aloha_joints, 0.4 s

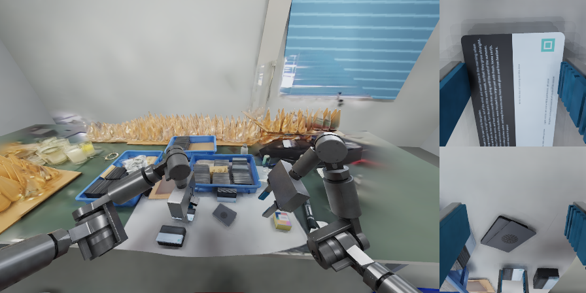R joints 159 -100 73 82 47 -130 -33, 380 -168 102, 3 39 -92, -100 4 -1, 61. L joints -143 -100 149 -78 -42 111 31, 402 128 23, 2 -1 -100, -99 14 -2, 53. Torso joints 0. Base. Camera 53 -1 561, 85 0 -53, 0 -100 0
[-2.501, -1.740, 2.599, -1.359, -0.735, 1.932, 0.534, 0.72, 2.775, -1.752, 1.265, 1.425, 0.827, -2.270, -0.575, 0.83, 0.000, 0.000, 0.000, 0.000]

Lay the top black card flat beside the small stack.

[-2.474, -1.749, 2.585, -1.357, -0.696, 1.935, 0.551, 0.70, 2.775, -1.752, 1.265, 1.425, 0.827, -2.270, -0.575, 0.83, 0.000, 0.000, 0.000, 0.000]
